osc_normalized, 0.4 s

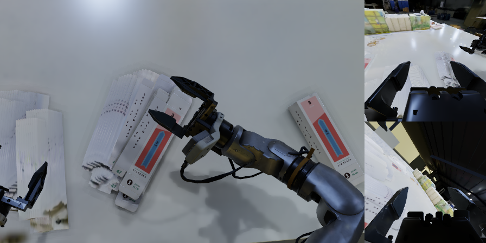R 338 36 166, 52 82 23, 44 -49 76, 82. L 232 277 189, 89 -37 -28, -37 -93 5, 81. Camera 102 13 916, 25 -1 -97, -3 -100 0

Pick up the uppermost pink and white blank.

[0.084, -0.108, -0.090, 0.230, 0.381, -0.085, -1.00, 0.000, 0.000, 0.000, 0.000, 0.000, 0.000, -1.00]
